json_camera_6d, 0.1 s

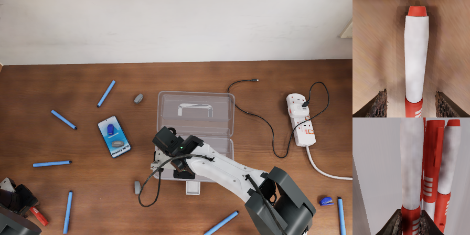R 29 156 854, 3 26 97, 5 -97 25, 14. L -474 294 824, 3 46 89, 64 -69 33, 43. Camera 878, -2 -45 -89
{"right": {"position": [0.029, 0.156, 0.854], "rotation": [-0.998, -0.043, 0.041, 0.052, -0.966, 0.255], "gripper": 0.014}, "left": {"position": [-0.474, 0.294, 0.824], "rotation": [-0.767, -0.558, 0.315, 0.641, -0.692, 0.334], "gripper": 0.043}}

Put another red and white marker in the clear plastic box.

{"right": {"position": [0.038, 0.164, 0.860], "rotation": [-0.998, -0.038, 0.053, 0.051, -0.962, 0.269], "gripper": 0.000}, "left": {"position": [-0.474, 0.294, 0.824], "rotation": [-0.767, -0.558, 0.315, 0.641, -0.692, 0.334], "gripper": 0.044}}
